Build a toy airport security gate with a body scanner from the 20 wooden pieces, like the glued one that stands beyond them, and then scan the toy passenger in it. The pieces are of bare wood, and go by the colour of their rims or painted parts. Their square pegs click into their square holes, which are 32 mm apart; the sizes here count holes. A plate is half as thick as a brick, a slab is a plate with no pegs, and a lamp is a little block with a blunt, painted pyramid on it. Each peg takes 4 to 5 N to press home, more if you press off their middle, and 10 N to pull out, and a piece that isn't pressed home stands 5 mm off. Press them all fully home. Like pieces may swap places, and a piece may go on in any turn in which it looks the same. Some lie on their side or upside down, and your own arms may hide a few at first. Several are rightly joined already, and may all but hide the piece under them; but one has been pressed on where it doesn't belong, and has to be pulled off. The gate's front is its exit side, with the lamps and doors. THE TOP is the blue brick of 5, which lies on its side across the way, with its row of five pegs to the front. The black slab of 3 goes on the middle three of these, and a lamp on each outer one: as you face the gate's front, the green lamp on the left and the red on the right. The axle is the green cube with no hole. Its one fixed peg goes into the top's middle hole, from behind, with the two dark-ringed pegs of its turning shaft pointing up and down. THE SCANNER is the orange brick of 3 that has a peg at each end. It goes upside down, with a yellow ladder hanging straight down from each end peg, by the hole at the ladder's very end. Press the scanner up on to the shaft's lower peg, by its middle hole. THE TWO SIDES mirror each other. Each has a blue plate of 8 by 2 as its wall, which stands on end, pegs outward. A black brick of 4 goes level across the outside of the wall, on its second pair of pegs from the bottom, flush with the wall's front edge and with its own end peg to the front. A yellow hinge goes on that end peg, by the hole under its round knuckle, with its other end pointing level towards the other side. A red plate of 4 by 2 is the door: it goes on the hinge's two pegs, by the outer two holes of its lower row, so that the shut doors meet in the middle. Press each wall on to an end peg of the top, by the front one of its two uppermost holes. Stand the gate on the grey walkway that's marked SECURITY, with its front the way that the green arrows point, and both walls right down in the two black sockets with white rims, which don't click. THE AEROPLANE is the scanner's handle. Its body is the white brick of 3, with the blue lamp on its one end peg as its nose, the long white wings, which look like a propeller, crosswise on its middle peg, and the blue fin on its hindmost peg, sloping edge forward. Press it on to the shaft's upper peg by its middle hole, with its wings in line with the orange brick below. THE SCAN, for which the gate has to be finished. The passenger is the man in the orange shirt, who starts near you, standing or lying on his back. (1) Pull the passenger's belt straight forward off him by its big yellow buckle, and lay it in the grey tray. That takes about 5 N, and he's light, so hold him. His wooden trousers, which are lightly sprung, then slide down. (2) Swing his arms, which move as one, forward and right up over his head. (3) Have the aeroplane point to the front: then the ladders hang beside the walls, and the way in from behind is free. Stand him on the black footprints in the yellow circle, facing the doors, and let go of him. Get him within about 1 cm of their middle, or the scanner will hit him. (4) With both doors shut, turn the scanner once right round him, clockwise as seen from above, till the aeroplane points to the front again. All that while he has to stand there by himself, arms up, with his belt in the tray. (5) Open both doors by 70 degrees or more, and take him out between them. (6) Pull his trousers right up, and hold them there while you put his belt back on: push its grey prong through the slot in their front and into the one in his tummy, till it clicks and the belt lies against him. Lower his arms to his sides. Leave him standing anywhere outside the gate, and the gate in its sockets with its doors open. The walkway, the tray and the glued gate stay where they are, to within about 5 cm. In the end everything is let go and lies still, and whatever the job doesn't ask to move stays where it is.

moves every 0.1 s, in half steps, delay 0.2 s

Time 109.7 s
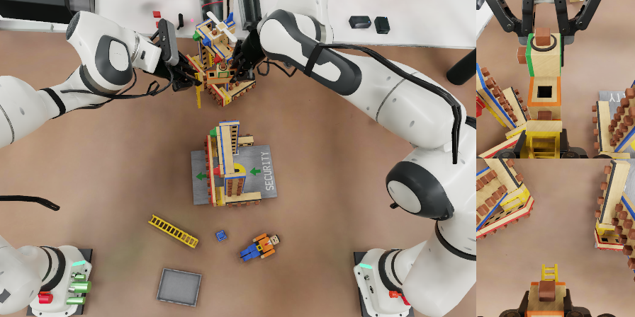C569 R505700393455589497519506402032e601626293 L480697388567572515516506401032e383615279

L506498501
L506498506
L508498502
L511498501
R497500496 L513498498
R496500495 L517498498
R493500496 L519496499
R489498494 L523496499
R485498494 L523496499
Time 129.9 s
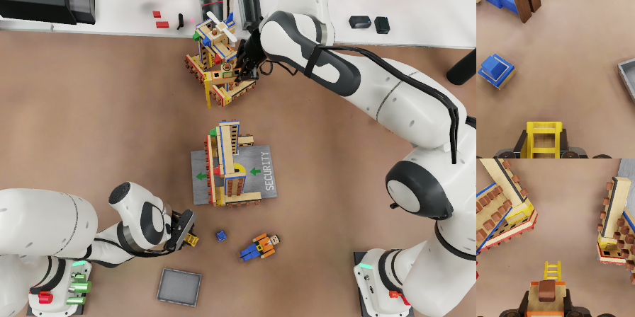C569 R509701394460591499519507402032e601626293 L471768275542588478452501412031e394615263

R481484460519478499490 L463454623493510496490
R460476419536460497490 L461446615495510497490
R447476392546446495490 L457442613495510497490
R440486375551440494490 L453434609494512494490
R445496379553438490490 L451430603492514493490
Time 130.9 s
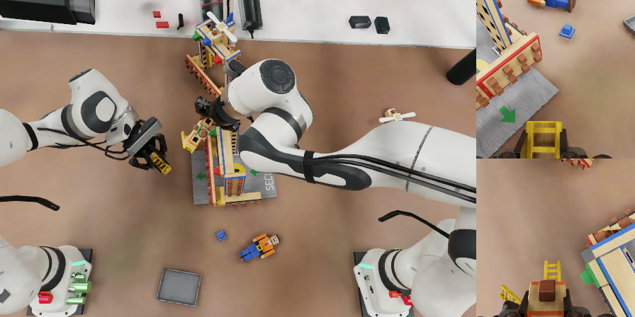C569 R484697346462587530587545479032e608612267 L447730332545579458432500426031e374611269

R441540386551444473490 L503378447491520486490
R443550392550446470490 L530402414493516487490
R442556396548450469490 L544418406493512487490
R447556408541460470490 L552450408495510493490
R452552420535466473490 L550470420497506494490
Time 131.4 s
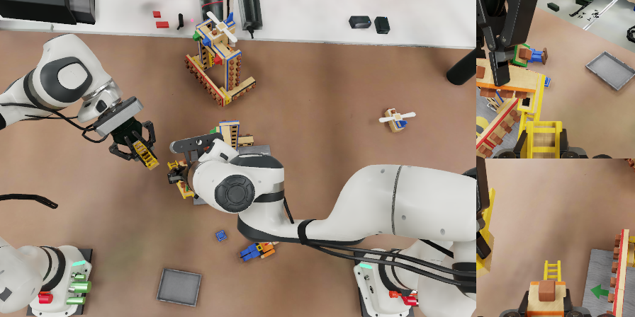C569 R468709315463579549589514544032e602613261 L450701317546570445421504439031e367609260

R466520461523478483490 L534506455
R476492489511490492490 L519530478
R490482510504496497490 L505526498
R497496501 L504506500
R501508498 L501494503
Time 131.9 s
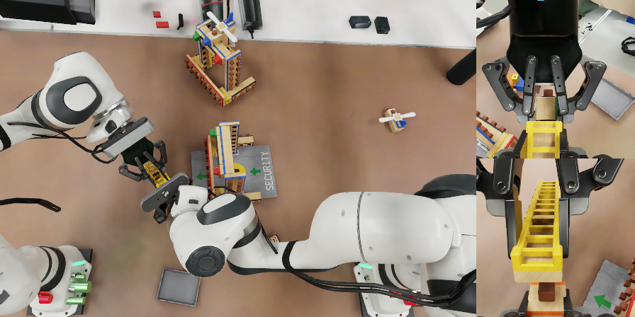C569 R460712304464574557580493560032e594617259 L457702306546568443419505441031e364609255

hold
hold
hold
hold
hold
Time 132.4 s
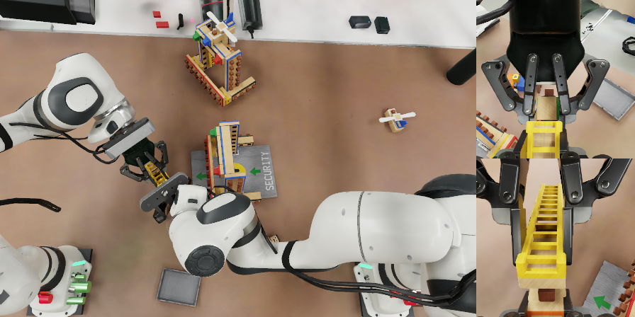C569 R460713304464575556580493560032e593617259 L457701306546568443419506441031e364609255

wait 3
L502506501499500497490
L502510501498498495490
L503514499
L504516500
L508512498
L508514498
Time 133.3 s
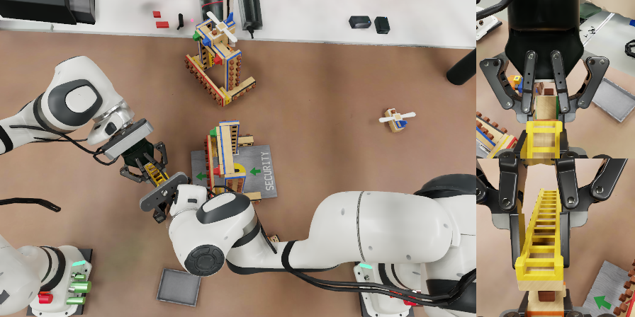C569 R460713304464575556579493560032e593617259 L457703306548566443420507440031e364609255

L509516496
L508516498
R500494500 L508514498
R497490501 L509514496
R496486503 L507516495
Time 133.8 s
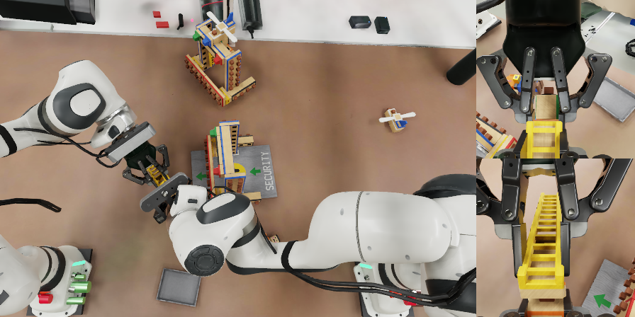C569 R461714304465575556580493560032e593617259 L458705305549566443420507440031e365609256

R495484504 L507520495499502502490
R492480507503500504490 L507520495
R491478509 L508522493
R500500500500500500490 L500500500500500500490
hold
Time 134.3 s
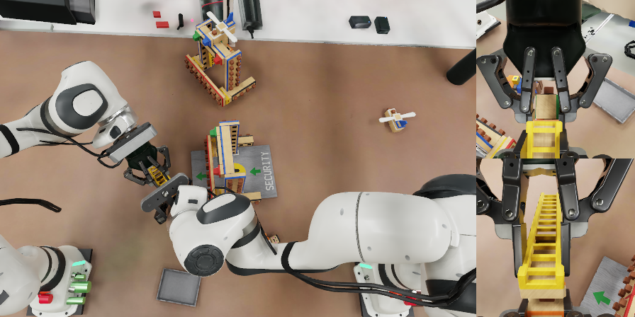C569 R461715303466576556580493560032e593617259 L458706305548565442420506441031e366609257

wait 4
L503504499
L505504498
L506510497
L507514495
R499496502 L507514495
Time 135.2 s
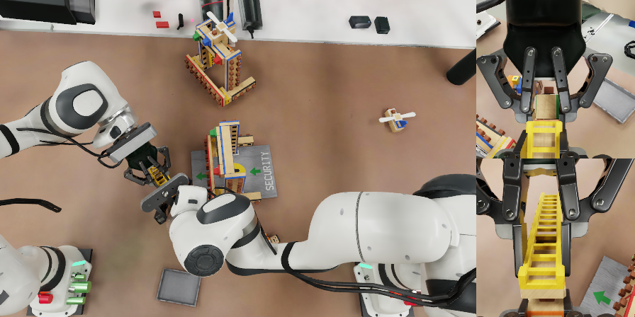C569 R461715303466576555580492560032e593617259 L459706305548565442420506441031e366609257

R496492503 L507516495
R495488504 L507516492
R493486505 L507520492
R492484507 L507522490
R500500500500500500490 L500500500
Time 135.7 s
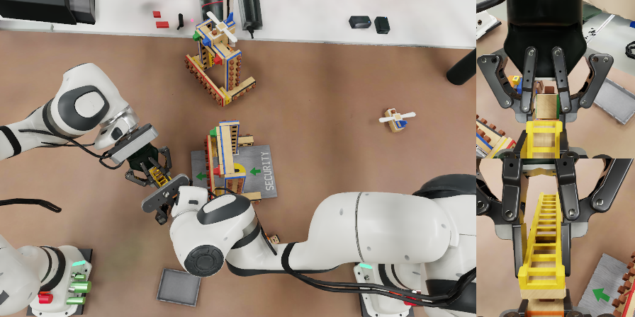C569 R462716303466576555580492560032e593617259 L459707304549565442420507440031e366609257

R500500500 L500500500
hold
hold
hold
L500500500
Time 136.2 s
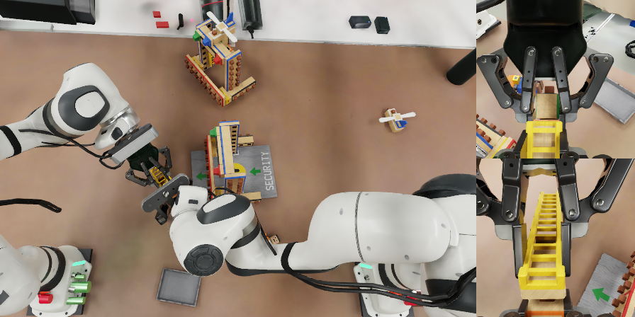C569 R462716303466576555580492560032e593617259 L459707304549565442420507441031e366609257

L499496502498500499490
L499492502
L501490503496500495490
R503504499 L501492503
R501504498 L500496504
L500496504
L501494503
L501496503
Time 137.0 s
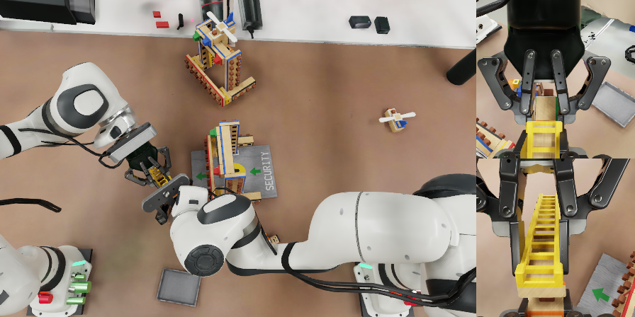C569 R462716303466576555580492560032e593617259 L459706304550563441420507440031e366609258

hold
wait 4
L503504499502502501490
L504506497
L506512497
L506514497
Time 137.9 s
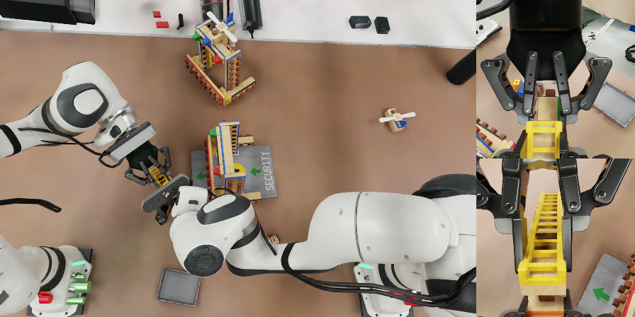C569 R462716303466576555580492559032e593617259 L459706304549563440419507441031e367609258

R500498500 L505514496
R501496503 L503510495
R501496503 L503508495
R498494504 L503510495
R498490504 L503512495
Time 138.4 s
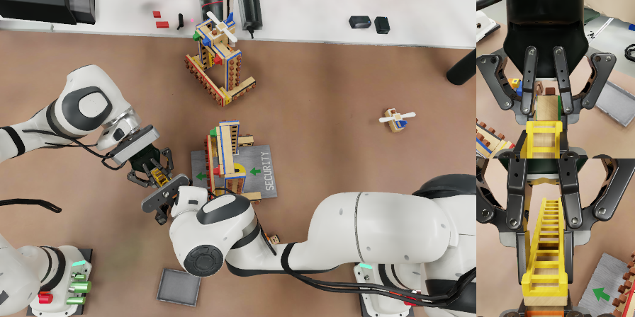C569 R462716303466577555580492560032e593617259 L460708304549564440419507441031e367609259

R497488505 L504514493
R497488505501500503490 L504516493501502503490
R496486507 L504516493
R493482508 L504518493
R493480510503498504490 L504518493
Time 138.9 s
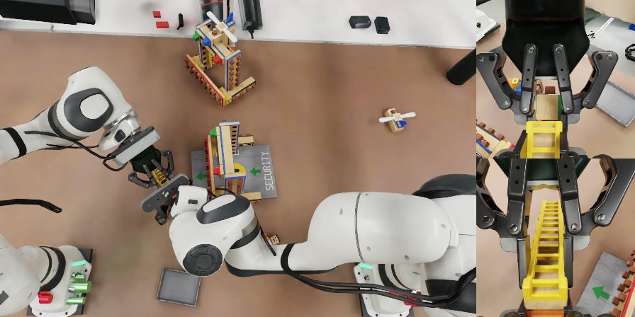C569 R462716303467577555580492559032e593617259 L461709303549564440419507441031e368609259

R493480510 L504516493
R493480510 L504516493
R493478510 L504514493
R493478510 L504514493
R493478510 L504514493
R492478511 L501514494
R492478511 L501514494
R492478511 L502514492
R497490505501500503490 L502508496
R500500500500500500490 L500500500500500500490
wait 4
R500500500500500500520
R500500500500500500520
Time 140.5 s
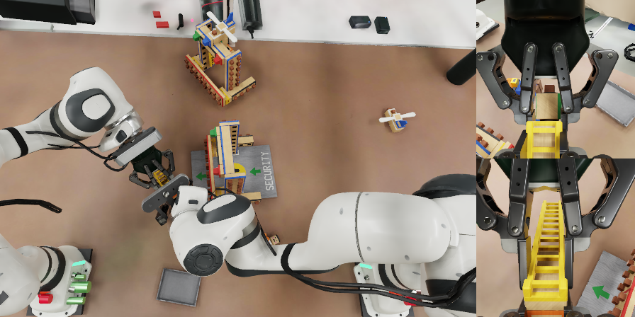C569 R462716303467577554580492560032e593617259 L461710303549564440419507441031e368609259

R500500500500500500520
R502502501500500500513
hold
hold
hold
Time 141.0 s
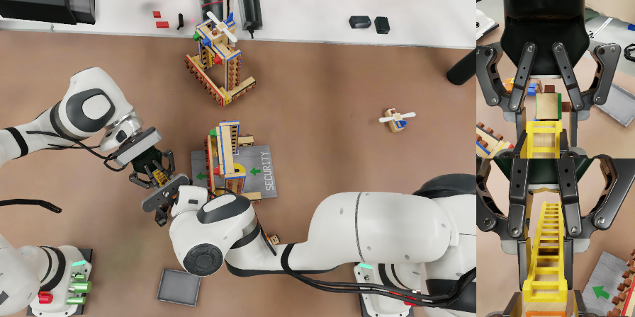C569 R462716303467577555580492559052e594616259 L461710303549564440419507441031e368609259

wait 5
R507482488
R514464474
R535438478489500503500
R546426491477498508500
R553422529465494515500
R553432545457494520500
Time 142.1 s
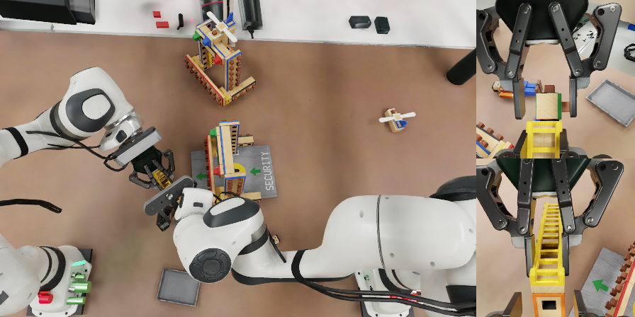C569 R467705299464579549580500560052e602613257 L461710303549564440419507441031e368609259

R545444547456494519500 L502478508506496497490
R541444538459494517500 L506454515512494495490
R539440533458492518500 L509410525523486487490
R546432541456492519500 L511390535531482485490
R556422553446492523500 L514376546541474479490
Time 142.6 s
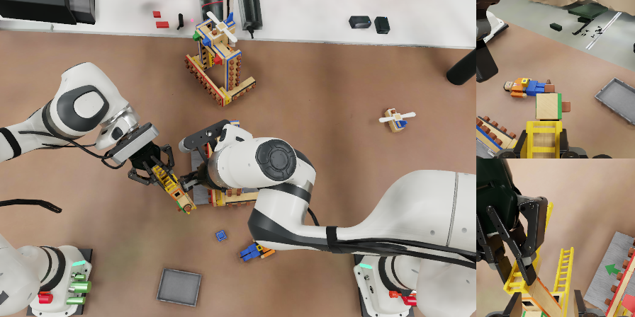C569 R479688312448584517575536555052e620607257 L462700307554566448422516439031e362609252

R556408555441490525500 L517378548542474477490
R550414554446490523500 L520402552541472474490
R542428548453490520500 L519422549538474475490
R501476519473494513500 L516458538530482482490
R475508500490496506500 L511478522520488488490
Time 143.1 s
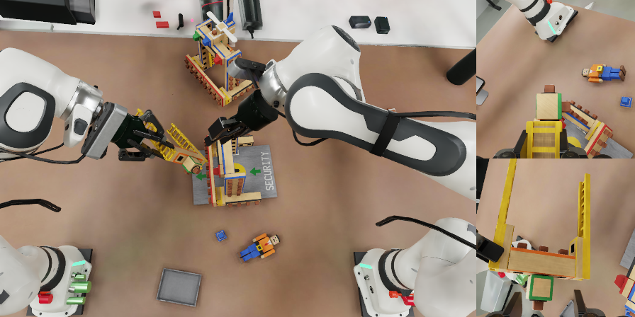C569 R495667326433570476562571532052e626606260 L467670321577564490446556437031e348613233

R472516485 L507494513508496493490
R488500493 L502498505
R505492503
R501496498
R496498495
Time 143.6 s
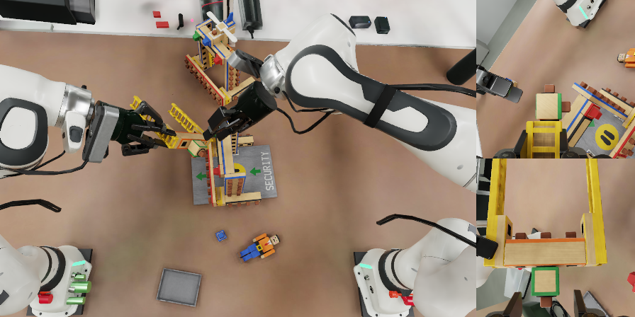C569 R492669327431567472560574530052e622607263 L468667324580560500452564439031e346615229

R497498496
hold
hold
hold
R483512493
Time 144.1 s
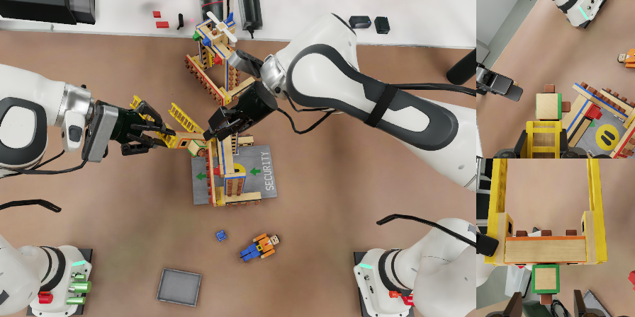C569 R492668326431567472560574530052e621608263 L468667324580559500452564439031e346615229

R467524485
R455536482
R457536483
R465528488
R472524489
R484512496
